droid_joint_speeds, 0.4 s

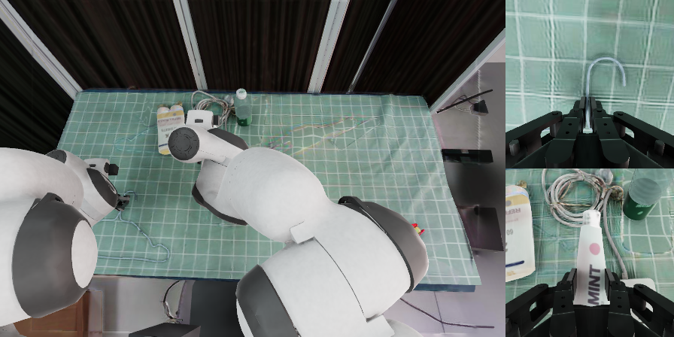R joints 33 39 1 -101 -45 160 27, 627 156 100, 49 4 -87, 3 -100 -2, 32. L joints -14 23 32 -142 -35 159 -2, 418 436 24, -1 1 -100, 10 -99 -1, 5. Camera 200 -28 884, 41 5 -91, 8 -100 -2

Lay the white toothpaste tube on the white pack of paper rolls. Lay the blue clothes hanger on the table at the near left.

[-0.02, 0.26, 0.14, 0.44, 0.08, -0.12, -0.29, 1.00, 0.00, 0.00, 0.00, 0.00, 0.00, 0.00, 0.00, 1.00]
